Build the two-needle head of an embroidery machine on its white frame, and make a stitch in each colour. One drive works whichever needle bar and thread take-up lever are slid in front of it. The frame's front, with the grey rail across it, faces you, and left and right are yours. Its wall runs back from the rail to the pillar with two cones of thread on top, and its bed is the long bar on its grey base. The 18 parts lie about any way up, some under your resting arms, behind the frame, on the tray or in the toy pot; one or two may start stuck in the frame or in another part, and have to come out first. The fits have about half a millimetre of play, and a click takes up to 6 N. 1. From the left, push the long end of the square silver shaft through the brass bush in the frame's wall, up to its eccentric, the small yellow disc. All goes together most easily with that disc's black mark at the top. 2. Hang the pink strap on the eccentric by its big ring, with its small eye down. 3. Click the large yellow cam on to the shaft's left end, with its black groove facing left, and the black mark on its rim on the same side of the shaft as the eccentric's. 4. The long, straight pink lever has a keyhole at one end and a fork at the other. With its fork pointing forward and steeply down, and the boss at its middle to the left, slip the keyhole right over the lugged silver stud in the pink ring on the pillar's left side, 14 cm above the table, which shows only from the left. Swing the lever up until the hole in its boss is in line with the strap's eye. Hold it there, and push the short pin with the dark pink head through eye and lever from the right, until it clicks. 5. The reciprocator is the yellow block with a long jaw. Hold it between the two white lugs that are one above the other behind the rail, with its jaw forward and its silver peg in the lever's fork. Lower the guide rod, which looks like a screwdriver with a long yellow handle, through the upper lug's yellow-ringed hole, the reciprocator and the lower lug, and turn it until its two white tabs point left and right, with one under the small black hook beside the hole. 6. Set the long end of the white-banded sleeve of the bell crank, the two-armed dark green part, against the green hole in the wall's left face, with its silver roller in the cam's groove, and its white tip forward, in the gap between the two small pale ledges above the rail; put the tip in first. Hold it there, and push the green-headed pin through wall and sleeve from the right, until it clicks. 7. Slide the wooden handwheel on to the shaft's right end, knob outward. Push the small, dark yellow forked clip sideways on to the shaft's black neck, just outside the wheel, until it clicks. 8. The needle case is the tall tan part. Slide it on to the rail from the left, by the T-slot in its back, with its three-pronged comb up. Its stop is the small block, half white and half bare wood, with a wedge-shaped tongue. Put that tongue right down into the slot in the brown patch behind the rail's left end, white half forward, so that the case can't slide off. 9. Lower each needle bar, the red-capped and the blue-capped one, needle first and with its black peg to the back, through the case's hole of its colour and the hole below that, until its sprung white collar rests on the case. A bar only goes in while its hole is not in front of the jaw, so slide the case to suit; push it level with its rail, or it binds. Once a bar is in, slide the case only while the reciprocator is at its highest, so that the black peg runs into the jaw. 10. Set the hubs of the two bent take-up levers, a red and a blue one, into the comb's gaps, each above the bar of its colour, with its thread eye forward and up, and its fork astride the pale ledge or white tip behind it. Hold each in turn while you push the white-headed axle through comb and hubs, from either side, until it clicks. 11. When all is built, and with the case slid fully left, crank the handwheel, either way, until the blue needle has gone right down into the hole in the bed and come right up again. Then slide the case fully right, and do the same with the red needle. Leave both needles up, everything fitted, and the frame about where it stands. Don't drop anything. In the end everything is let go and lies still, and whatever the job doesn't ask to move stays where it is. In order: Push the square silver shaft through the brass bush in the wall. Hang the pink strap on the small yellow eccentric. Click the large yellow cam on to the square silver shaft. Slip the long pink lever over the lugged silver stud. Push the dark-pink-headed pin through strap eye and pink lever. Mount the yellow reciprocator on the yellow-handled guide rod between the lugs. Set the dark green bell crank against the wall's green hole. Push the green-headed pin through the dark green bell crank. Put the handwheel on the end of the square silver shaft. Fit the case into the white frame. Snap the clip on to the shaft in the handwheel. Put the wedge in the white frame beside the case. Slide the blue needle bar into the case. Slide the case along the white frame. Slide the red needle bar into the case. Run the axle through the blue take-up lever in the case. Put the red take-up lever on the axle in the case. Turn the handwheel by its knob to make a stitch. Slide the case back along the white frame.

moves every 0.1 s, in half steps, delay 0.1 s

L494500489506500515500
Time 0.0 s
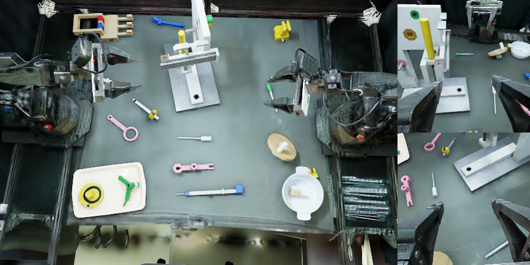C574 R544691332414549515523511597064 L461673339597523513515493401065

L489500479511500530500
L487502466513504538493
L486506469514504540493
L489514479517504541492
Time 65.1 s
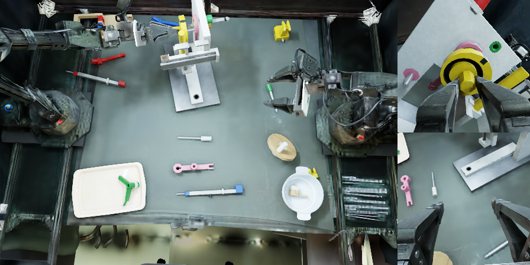C574 R544691332414549515523511597064 L485680375598502517513428432020

L500492504
L500494504
L500496504
L500494504
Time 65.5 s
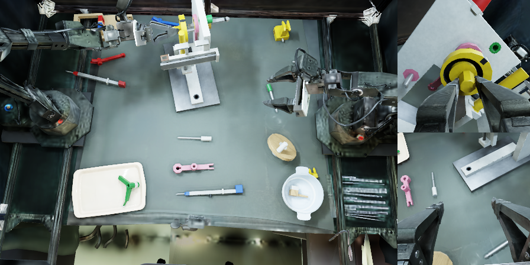C574 R544691332414549515523511597064 L485679375598501518513428432020

L499496503
hold
hold
hold
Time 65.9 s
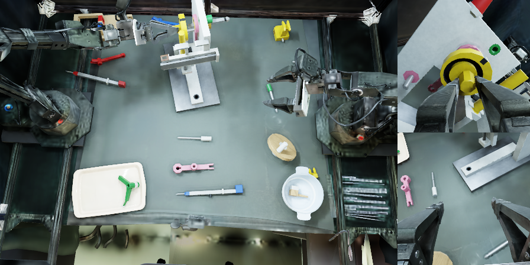C574 R544691332414549515523511597064 L485679376598501518513428432020

hold
L503500501
L507500501499500498490
L507500501
L506502499
L504506495
L504506495
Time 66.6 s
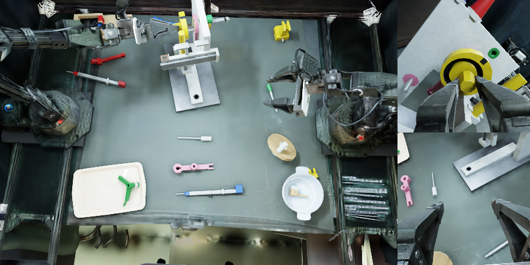C574 R544691332414549515523511597064 L485678377598500519513427433020

L504506495
L504506495
L503504496
L503502496
L502502495
L502502495
hold
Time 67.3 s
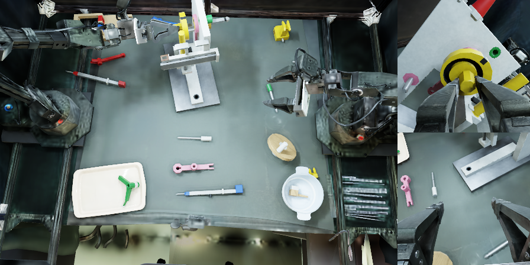C574 R544691332414549515523511597064 L486678376598500518513427433020

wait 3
L503500501
L504500500
L504500500
L505498502
L506498503
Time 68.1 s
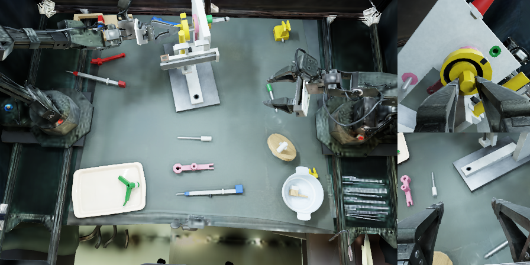C574 R544691332414549515523511597064 L486679376598500518512427433020

L508498502
L509500504
L511500503
L508498502
